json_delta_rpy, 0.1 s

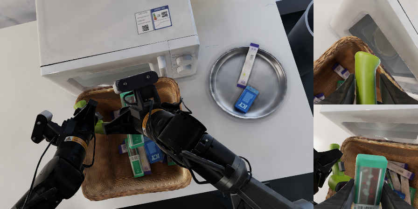R 282 -9 317, 40 45 -80, 18 -89 -41, 34. L 309 116 256, 67 -3 -74, 57 -62 54, 31. Camera 158 -104 889, 22 6 -97, -16 -98 -10

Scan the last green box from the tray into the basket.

{"right": {"position": {"x": -4.4, "y": 0.5, "z": -0.8}, "rotation": {"roll": 0.0, "pitch": 0.1, "yaw": 0.1}, "grip": 0.30}, "left": {"grip": 0.00}}
